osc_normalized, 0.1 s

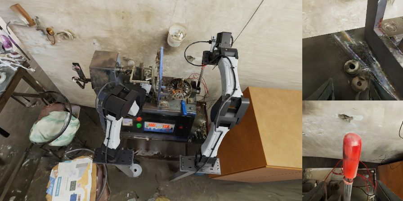R 521 -244 570, 62 0 -78, 0 -100 0, 54. L 429 81 351, 88 -25 -41, -28 -96 0, 40. Camera -150 33 1266, 48 2 -88, 8 -100 2

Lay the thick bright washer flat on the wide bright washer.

[0.000, 0.000, 0.000, 0.000, 0.000, 0.000, -0.13, 0.000, 0.000, 0.000, 0.000, 0.000, 0.000, 0.19]
